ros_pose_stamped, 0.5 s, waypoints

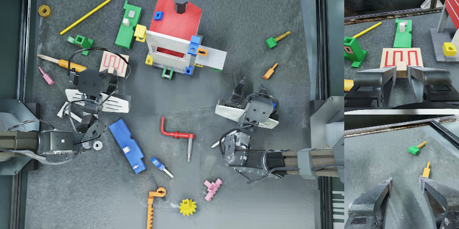R 135 -208 58, 91 -28 -31, -29 -96 2, 39. L 166 167 63, 84 -17 -51, -21 -98 -3, 13. Camera 2 -2 719, 8 1 -100, -1 -100 -1
right_pose: {position: {x: 0.1353, y: -0.2079, z: 0.0581}, orientation: {x: 0.800, y: -0.113, z: 0.581, w: 0.093}}
right_gripper: {position: 0.0389}
left_pose: {position: {x: 0.1662, y: 0.1675, z: 0.0631}, orientation: {x: 0.863, y: -0.100, z: 0.493, w: 0.040}}
left_gripper: {position: 0.0135}

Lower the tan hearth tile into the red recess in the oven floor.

right_pose: {position: {x: 0.1215, y: -0.1434, z: 0.0837}, orientation: {x: 0.650, y: 0.250, z: 0.716, w: -0.044}}
right_gripper: {position: 0.0603}
left_pose: {position: {x: 0.0967, y: 0.0556, z: 0.1183}, orientation: {x: 0.844, y: -0.117, z: 0.519, w: 0.067}}
left_gripper: {position: 0.0000}
